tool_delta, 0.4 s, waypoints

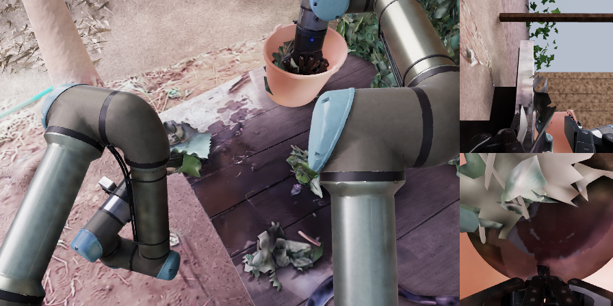R 137 756 736, -13 95 -29, 99 12 -6, 0. L -250 819 572, 49 0 87, 0 -100 0, 53. Camera 833, -6 82 57, 100 8 0

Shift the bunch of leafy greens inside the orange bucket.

R508498517500500500501 L500500500500500500499
